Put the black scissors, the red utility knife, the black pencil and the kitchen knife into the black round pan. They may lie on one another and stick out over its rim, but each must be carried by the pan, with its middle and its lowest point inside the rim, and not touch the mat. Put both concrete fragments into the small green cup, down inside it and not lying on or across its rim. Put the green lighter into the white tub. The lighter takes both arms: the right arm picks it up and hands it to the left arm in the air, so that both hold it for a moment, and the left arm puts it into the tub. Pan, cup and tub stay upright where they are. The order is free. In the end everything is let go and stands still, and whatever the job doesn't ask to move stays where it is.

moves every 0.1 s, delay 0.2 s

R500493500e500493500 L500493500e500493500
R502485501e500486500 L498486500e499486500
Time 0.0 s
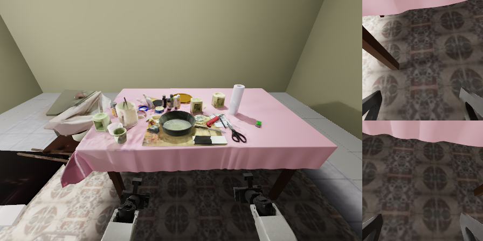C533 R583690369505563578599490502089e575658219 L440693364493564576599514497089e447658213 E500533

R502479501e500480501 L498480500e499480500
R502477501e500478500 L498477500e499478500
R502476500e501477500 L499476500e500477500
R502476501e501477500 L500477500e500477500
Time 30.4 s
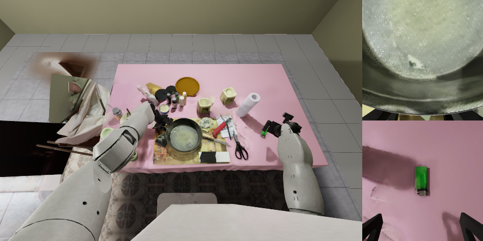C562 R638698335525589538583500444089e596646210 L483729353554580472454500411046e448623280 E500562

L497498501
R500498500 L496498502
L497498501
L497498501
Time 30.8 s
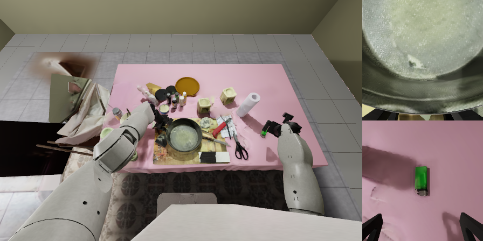C562 R638698335525589538583500444089e596646210 L483729353554579472453501411046e449623280 E500562

L497498501
L498498502
L497498501
L498498501
L499498501
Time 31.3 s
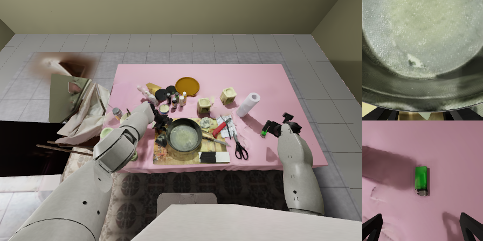C562 R638698335525589538583500444089e596646210 L483729353554580472454500411046e449622280 E500562

hold
hold
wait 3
L500499500500500500460
L500499500500500500460
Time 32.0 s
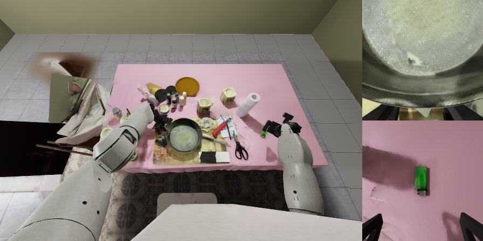C562 R638698335525589538583500444089e596646210 L482729353554580472454500411046e449622280 E500562

L500499499500500500469
L502499499500501500475
L502499499500501500475
L502499499500500499475
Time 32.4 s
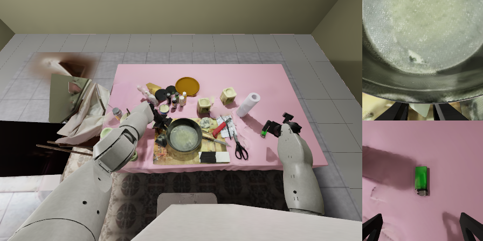C562 R638698335525589538583500444089e596646210 L482729353554580473454500411026e449622280 E500562

hold
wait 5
R500498500
hold
L494484502
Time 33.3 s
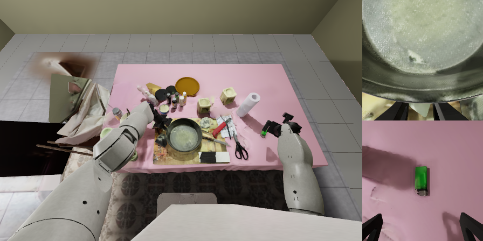C562 R638698335525589538583500444089e596646210 L482729353554580473454501411026e447622280 E500562

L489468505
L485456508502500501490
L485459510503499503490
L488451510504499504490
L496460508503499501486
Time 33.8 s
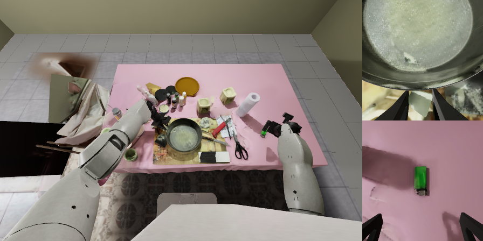C562 R638698335525589538583500444089e596646210 L478721352551581471454497411021e436624274 E500562

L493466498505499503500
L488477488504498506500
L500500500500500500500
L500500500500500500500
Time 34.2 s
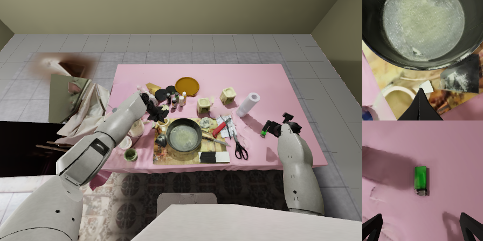C562 R639698335525589538583500444089e596646210 L475707354547585476456499410000e424623270 E500562

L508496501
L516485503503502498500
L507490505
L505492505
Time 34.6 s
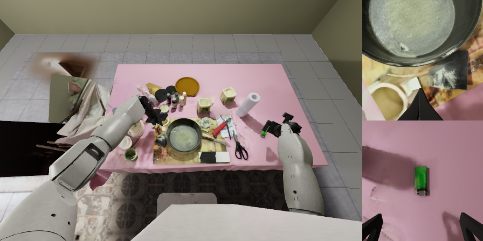C562 R638698335525589538583500444089e596646210 L473709351544586475456497410000e420623267 E500562

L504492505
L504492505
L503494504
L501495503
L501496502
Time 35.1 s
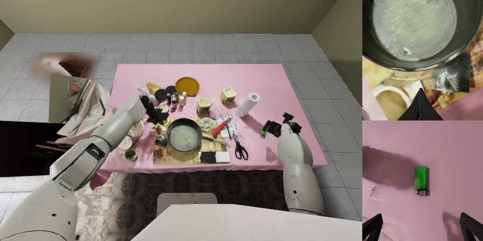C562 R638698335525589538583500444089e596646210 L474708351545586476456498410000e420623267 E500562

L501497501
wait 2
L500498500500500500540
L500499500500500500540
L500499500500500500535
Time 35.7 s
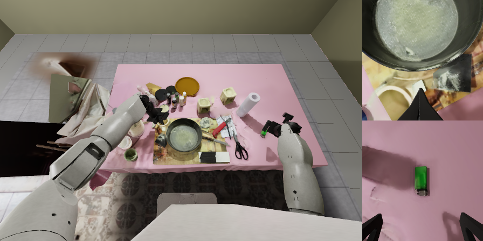C562 R638698335525589538583500444089e596646210 L474707352545586476456499410005e420623267 E500562

L500498500499500500515
hold
hold
hold
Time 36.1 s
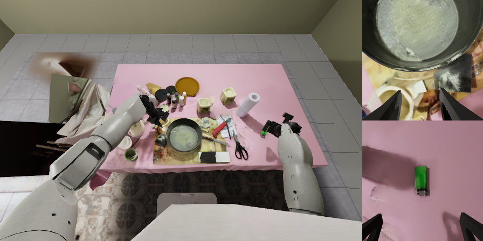C562 R638698335525589538583500444089e596646210 L475707352545586477456499410044e420623267 E500562

hold
L498507500501492504500
L497515502503485507500
L498522502504479510500
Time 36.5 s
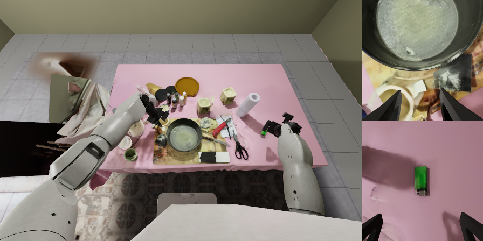C562 R638698335525589538583500444089e596646210 L474707353545586477458498409044e420623267 E500562

L495529497503476512500
L497535495502483509500
L501537495500492504500
L503531497500497502500
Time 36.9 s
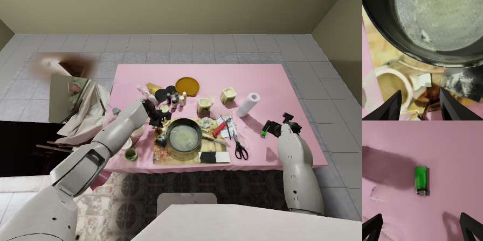C562 R638698335525589538583500444089e596646210 L473716355537593494486500401044e420626262 E500562

L508521498
L507512499
L504510500
L501507501
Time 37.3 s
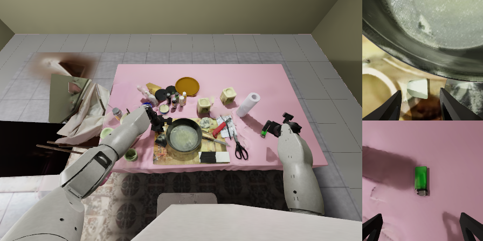C562 R638698335525589538583500444089e596646210 L473727353534594496491499400044e425629261 E500562

L501504502
L502502502
L502501501
hold
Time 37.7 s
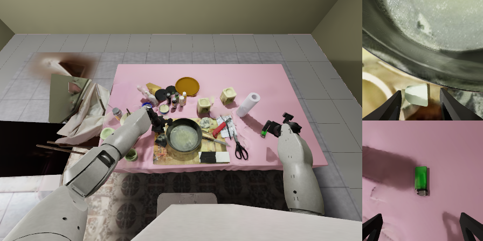C562 R638698335525589538583500444089e596646210 L473730353535594496491499400044e427629262 E500562

hold
hold
hold
hold
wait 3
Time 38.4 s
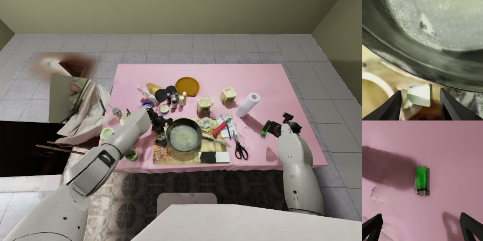C562 R638698335525589538583500444089e596646210 L473730354534594497491500400044e428629263 E500562

hold
L500499499499500500495
L500499500499500500495
L500499499499500500494
L500498498499500500494
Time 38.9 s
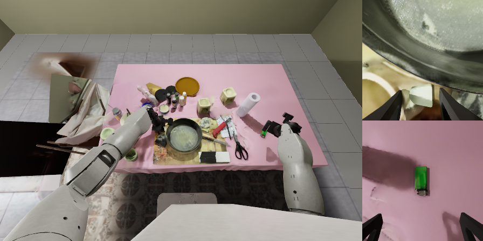C562 R638698335525589538583500444089e596646210 L473730354534594497491500400041e428629263 E500562

L500498498499500500494
L499499498499500500494
L499499498499500500494
L499498499500500500494
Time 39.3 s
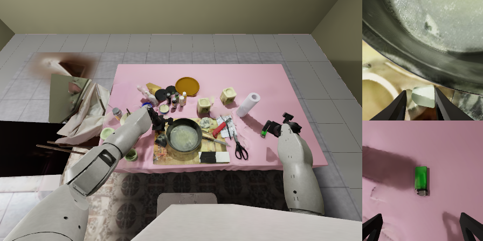C562 R638698335525589538583500444089e596646210 L474730355534594497491501400031e428629263 E500562

L499498499500500500494
L499499499500500500494
L499499499500500500495
L499499499500500500495
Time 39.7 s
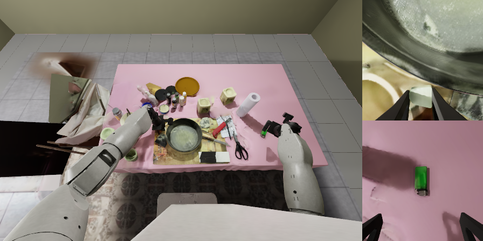C562 R638698335525589538583500444089e596646210 L474730355534594497491500400025e428629263 E500562

L500499499500500500507
hold
hold
hold
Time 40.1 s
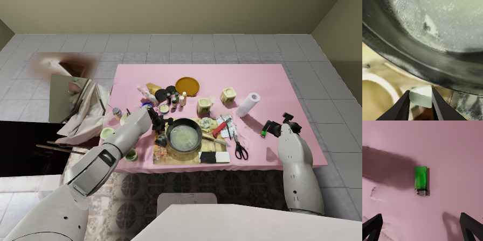C562 R638698335525589538583500444089e596646210 L474730355534594497491500400025e428629263 E500562

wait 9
L499497500
L499495500
L499492500
L499489502
L498489505
L497492507
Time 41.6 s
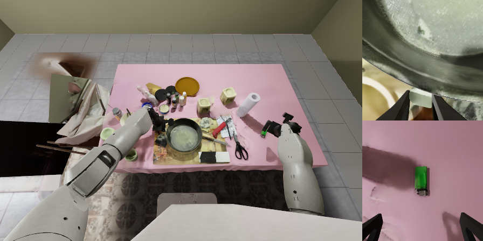C562 R638698335525589538583500444089e596646210 L475729353534594496490499400025e428630262 E500562

L498494506
L499494506
L499494506
L499494506
L499495505
L499496504
L499497502
L500497501
L500498501
L500498501
hold
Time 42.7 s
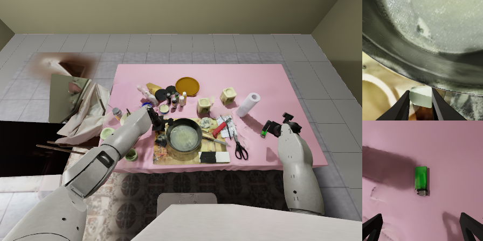C562 R638698335525589538583500444089e596646210 L474729353534594496490499400025e426629262 E500562

L501498500
L501498500
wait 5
L499483501
L497468502
L494452502501503501500
L490444502502506503500
L480450489503512506500
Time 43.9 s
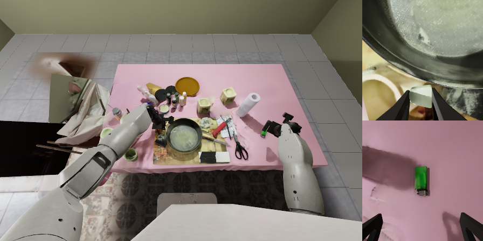C562 R638698335525589538583500444089e596646210 L475721353534594496489499401025e422628261 E500562

L471458479504515508500
L459477465503515509500
L454492458502512507500
L451504450501512507500
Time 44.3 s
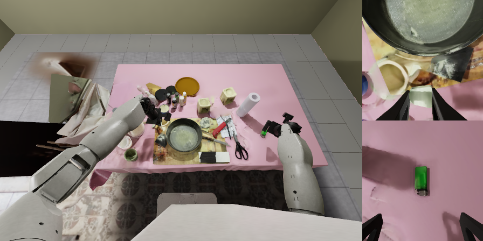C562 R638698335525589538583500444089e596646210 L469701350528596496474503404025e407622257 E500562

L452506447501512507500
L454503450502512507500
L455500454502512507500
L454502453502512507500
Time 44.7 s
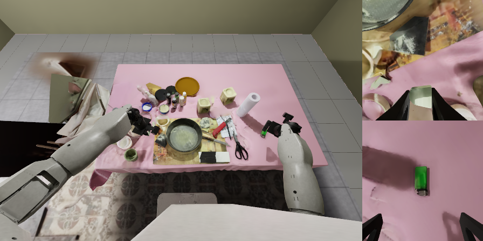C562 R638698335525589538583500444089e596646210 L452701332519598495458503409025e391614245 E500562

L455504452501511506500
L458516455501512507500
L461527460501513508500
L477530474500508505500
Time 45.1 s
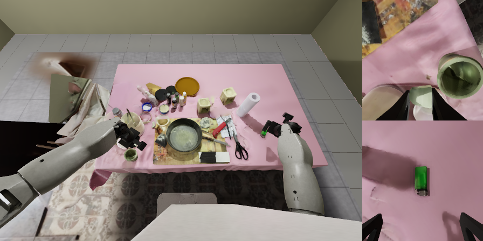C562 R638698335525589538583500444089e596646210 L435702316510599496443503418025e378605234 E500562

L492529487499503501500
L499524497
L502519499
L501516499
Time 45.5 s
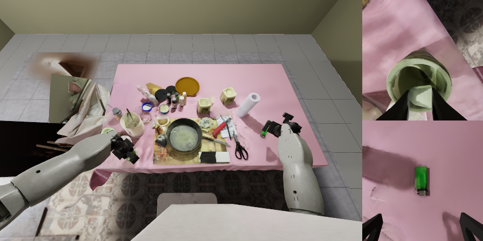C562 R638698335525589538583500444089e596646210 L426713306504600496436499423025e375603229 E500562

L500516498
L500510498
L501504499
hold
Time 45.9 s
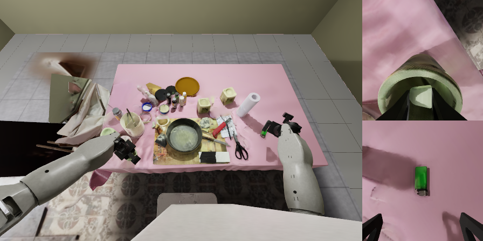C562 R638698335525589538583500444089e596646210 L426719307504600496436500423025e378606230 E500562

hold
hold
hold
hold
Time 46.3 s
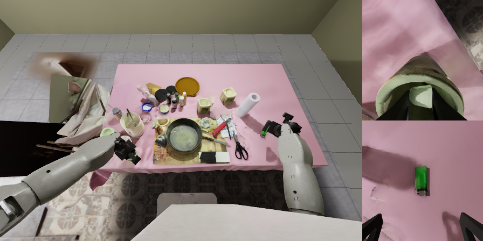C562 R638698335525589538583500444089e596646210 L426720307504600496436500423025e378607230 E500562

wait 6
L501498500500500500514
L500498500500500500508
hold
hold
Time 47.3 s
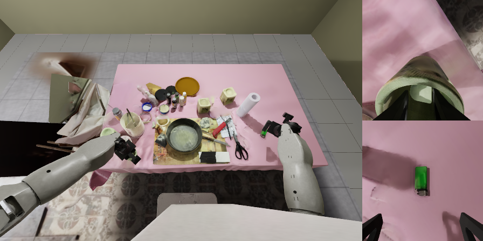C562 R638698335525589538583500444089e596646210 L426720307504600496436500424029e378607230 E500562

hold
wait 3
L500487500
L500475500
L500464501503489497500
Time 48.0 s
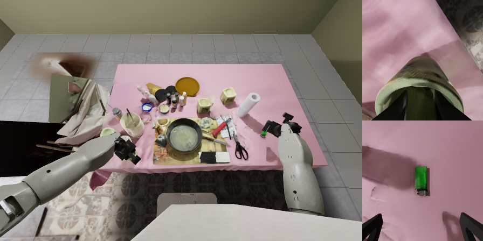C562 R638698335525589538583500444089e596646210 L426720307504600496435500424030e378606229 E500562

L494460503505478494500
L494467504506473493500
L495478503505472493500
L504487511505471492500
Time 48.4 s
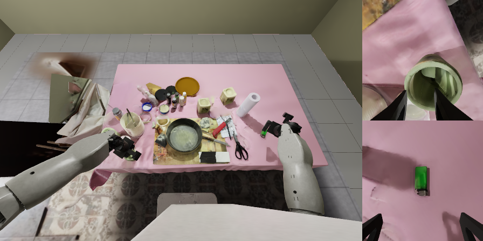C562 R638698335525589538583500444089e596646210 L429708309512599504452509413031e374601226 E500562

L512491518505471491500
L516495526506470491500
L518497528506470490500
L519501526505470489500
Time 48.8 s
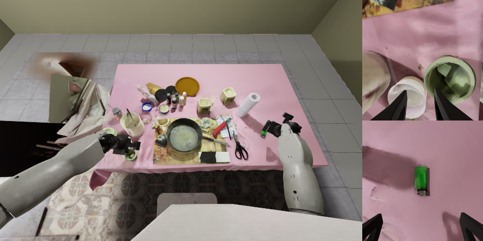C562 R638698335525589538583500444089e596646210 L430702316518596520494521402031e373601221 E500562

L518503524505470489500
L518502525505470490500
L520502524505471490500
L522502526505470489500
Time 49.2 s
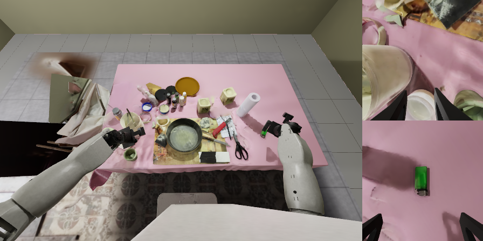C562 R638698335525589538583500444089e596646210 L436701330519590539539529413031e381613218 E500562

L522502527505469488500e560548487
L521502531506466487500e572550490
L522501535507463486500e586552493
L521502533504458485500e600552496
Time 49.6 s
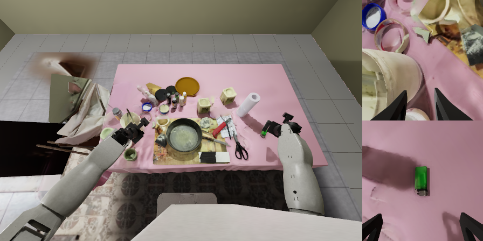C562 R638698335525589538583500444089e596646210 L442701340513585552570529435031e396627214 E500562

L520503532502453484500e615551500
L520509532501448482500e632548508
L522516533500443480500e649543517
L525527537499439479500e662535531
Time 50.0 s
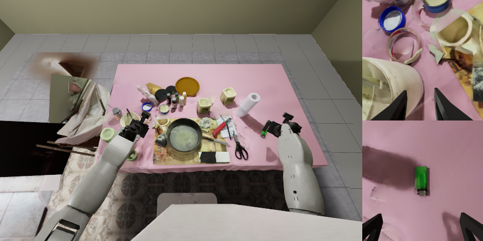C562 R638698335525589538583500444089e596646210 L445701349505580559587525458031e414638213 E500562

L529537542498435477500e672525547
L530540540497438477500e662516553
L532540538497441478500e650508557
L534538529496449480500e630503551
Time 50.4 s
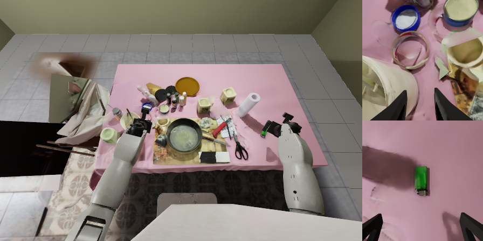C562 R638698335525589538583500444089e596646210 L446703355495579562597518485031e434645215 E500562

L535535520495458482500e609499543
L534530513495467484500e589496535
L532523508496476487500e568495527
L526515505497484491500e547495519
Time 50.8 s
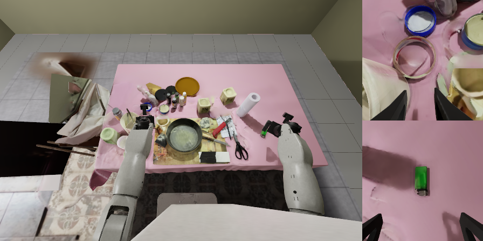C562 R638698335525589538583500444089e596646210 L447708362484579559598509515031e454648222 E500562

L519507503498492494500e526495511
L508499503500498497500
L496497502
L492496502
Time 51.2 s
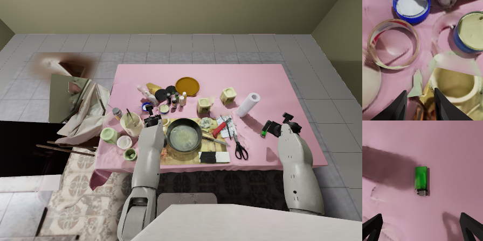C562 R639698335525589538583500444089e596646210 L457714363482583553595500532031e470647228 E500562

L494496502
L495497502
L496497502
L497497502
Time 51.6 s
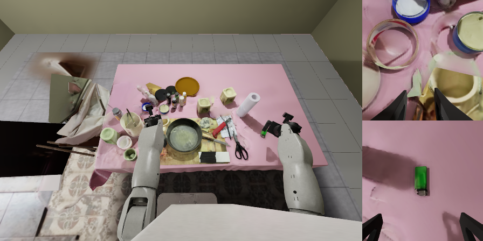C562 R638698335525589538583500444089e596646210 L456714363482583553595500532031e470647228 E500562

L499497501
L500498501
hold
hold
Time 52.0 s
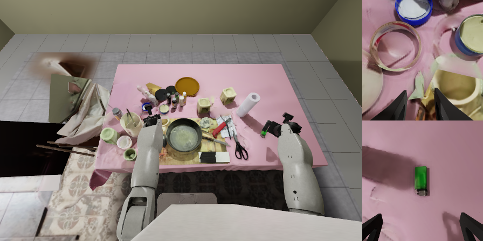C562 R638698335525589538583500444089e596646210 L455714364482583553594500533031e469647229 E500562

L499514503500501500507
L498530505500502500507
L496535502499501500505
L497531500
L501522501e489497509
L503514502e489497508
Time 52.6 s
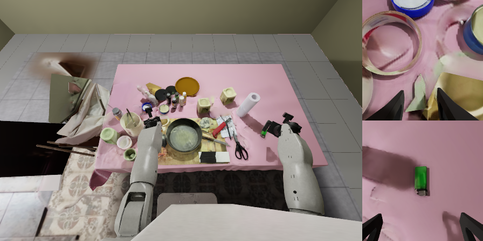C562 R638698335525589538583500444089e596646210 L454724365483583554595499532038e467647232 E500562

L498508500
L499506500
L501503499
L502501499
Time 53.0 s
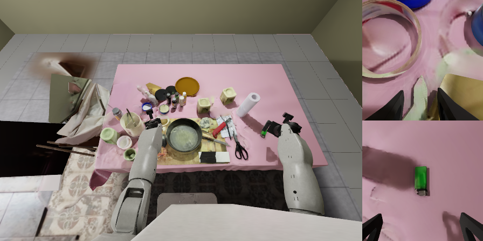C562 R638698335525589538583500444089e596646210 L454730365482582554595500532038e464646235 E500562

L502502497
L502502498
L502502498
L502501498
L502501498
L502501498
L502500499
L502500499
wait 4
